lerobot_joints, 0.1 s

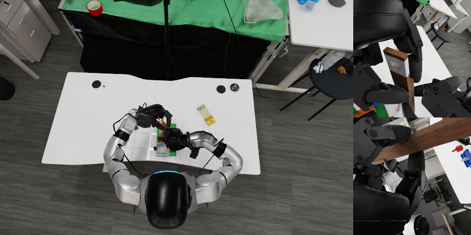R joints -38 -51 38 -27 -92 -42 -24, 260 -5 195, 78 34 -53, -50 85 -18, 17, tips 5 74 132, 3 99 127, -42 45 65. L joints -51 38 -40 20 -24 -14 -41, 279 15 236, -58 -48 -66, -48 85 -20, 17, tips 15 -73 125, 14 -96 130, -36 -43 61. Camera -3 -33 1091, 36 0 -93, -2 -100 0
{"right_j1.pos": -37.7, "right_j2.pos": -51.5, "right_j3.pos": 37.9, "right_j4.pos": -26.7, "right_j5.pos": -91.5, "right_j6.pos": -42.0, "right_j7.pos": -24.4, "right_grip.pos": 17, "right_thumb_x.pos": 4.8, "right_thumb_y.pos": 73.9, "right_thumb_z.pos": 131.8, "right_index_x.pos": 3.1, "right_index_y.pos": 98.6, "right_index_z.pos": 127.0, "right_middle_x.pos": -42.4, "right_middle_y.pos": 45.3, "right_middle_z.pos": 64.6, "left_j1.pos": -51.1, "left_j2.pos": 38.3, "left_j3.pos": -40.0, "left_j4.pos": 20.3, "left_j5.pos": -23.6, "left_j6.pos": -13.6, "left_j7.pos": -41.4, "left_grip.pos": 17, "left_thumb_x.pos": 15.4, "left_thumb_y.pos": -72.9, "left_thumb_z.pos": 124.7, "left_index_x.pos": 13.7, "left_index_y.pos": -96.2, "left_index_z.pos": 129.9, "left_middle_x.pos": -36.3, "left_middle_y.pos": -42.7, "left_middle_z.pos": 60.6}

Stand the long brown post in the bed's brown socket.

{"right_j1.pos": -37.7, "right_j2.pos": -51.5, "right_j3.pos": 37.9, "right_j4.pos": -26.7, "right_j5.pos": -91.5, "right_j6.pos": -42.1, "right_j7.pos": -24.4, "right_grip.pos": 0, "right_thumb_x.pos": 4.7, "right_thumb_y.pos": 73.4, "right_thumb_z.pos": 131.9, "right_index_x.pos": 3.0, "right_index_y.pos": 99.1, "right_index_z.pos": 127.2, "right_middle_x.pos": -42.4, "right_middle_y.pos": 45.3, "right_middle_z.pos": 64.5, "left_j1.pos": -50.7, "left_j2.pos": 38.3, "left_j3.pos": -39.8, "left_j4.pos": 20.5, "left_j5.pos": -23.3, "left_j6.pos": -13.7, "left_j7.pos": -41.2, "left_grip.pos": 0, "left_thumb_x.pos": 15.4, "left_thumb_y.pos": -72.9, "left_thumb_z.pos": 124.7, "left_index_x.pos": 13.6, "left_index_y.pos": -96.2, "left_index_z.pos": 129.9, "left_middle_x.pos": -36.3, "left_middle_y.pos": -42.7, "left_middle_z.pos": 60.5}
